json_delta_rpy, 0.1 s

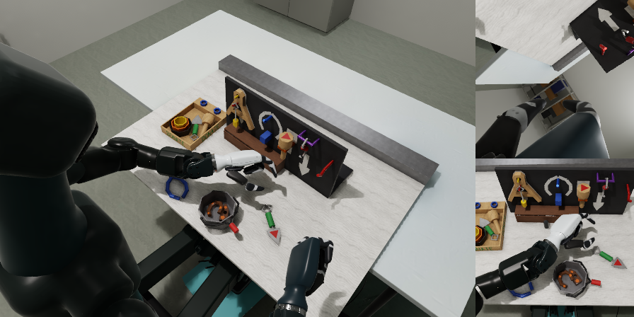R 380 -352 255, 89 -8 -46, 34 78 52, 21, tips -6 71 199, 0 111 197, -12 80 139, -35 88 135, -57 99 133. L 520 -99 123, 2 -87 -49, 97 -11 22, 47, tips -17 72 180, -7 171 173, 5 111 123, 28 117 119, 51 127 115. Camera 28 -422 942, 47 43 -77, 67 -74 0

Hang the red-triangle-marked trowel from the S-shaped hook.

{"right": {"grip": 0.27}, "left": {"position": {"x": -4.4, "y": -4.6, "z": -4.3}, "rotation": {"roll": 4.1, "pitch": -0.3, "yaw": -2.1}, "grip": 0.45}}
